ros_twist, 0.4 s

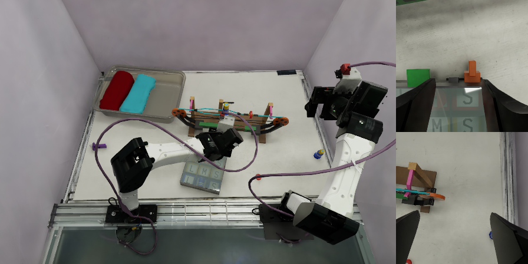R 291 -383 323, 86 1 -51, 1 -100 -1, 82. L 257 -54 95, 68 -18 -70, -27 -96 -1, 53. Camera -172 23 944, 51 2 -86, 0 -100 -2

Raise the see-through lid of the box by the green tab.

right_twist: {linear: {x: 0.000, y: 0.000, z: 0.000}, angular: {x: 0.00, y: 0.00, z: 0.00}}
right_gripper: {position: 0.082}
left_twist: {linear: {x: 0.016, y: 0.082, z: -0.023}, angular: {x: -0.03, y: -0.03, z: 0.00}}
left_gripper: {position: 0.054}
